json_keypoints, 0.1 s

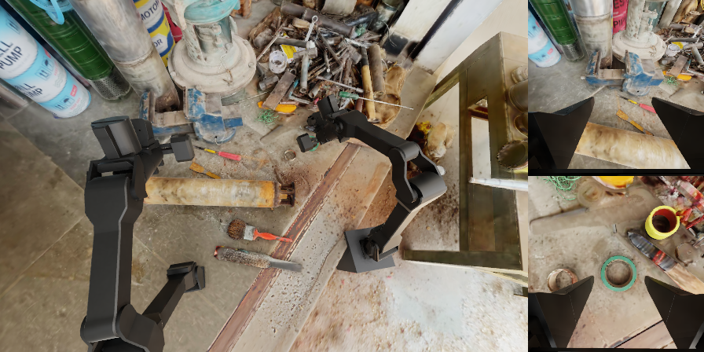R 429 -195 50, 34 9 -94, 26 -96 0, 76. L 355 305 280, 77 0 -64, 0 -100 1, 86. Camera 37 90 766, 35 -8 -93, -15 -99 3
{"right": {"points": [388.6, -205.6, 162.3, 416.2, -148.3, 49.7, 441.7, -241.4, 50.0]}, "left": {"points": [262.4, 305.3, 355.9, 355.0, 251.9, 280.0, 354.9, 357.7, 279.2]}}

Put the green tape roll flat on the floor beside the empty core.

{"right": {"points": [397.8, -202.9, 132.2, 424.9, -145.8, 19.3, 450.2, -239.0, 19.6]}, "left": {"points": [262.4, 305.3, 356.1, 355.1, 251.9, 280.2, 355.0, 357.7, 279.4]}}
